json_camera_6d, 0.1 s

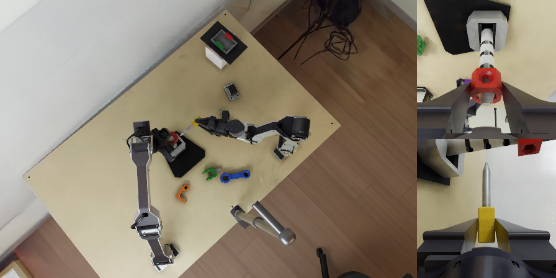R -44 -70 1427, -93 -25 28, -18 -37 -91, 22. L -156 5 1345, 38 -15 91, -66 -74 15, 42. Camera 1495, 0 -19 -98
{"right": {"position": [-0.044, -0.070, 1.427], "rotation": [-0.328, 0.896, -0.299, -0.179, -0.370, -0.912], "gripper": 0.022}, "left": {"position": [-0.156, 0.005, 1.345], "rotation": [-0.653, 0.659, 0.374, -0.658, -0.738, 0.152], "gripper": 0.042}}

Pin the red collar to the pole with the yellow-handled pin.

{"right": {"position": [-0.044, -0.070, 1.428], "rotation": [-0.328, 0.896, -0.299, -0.180, -0.370, -0.912], "gripper": 0.007}, "left": {"position": [-0.157, 0.007, 1.351], "rotation": [-0.657, 0.651, 0.380, -0.654, -0.743, 0.140], "gripper": 0.027}}
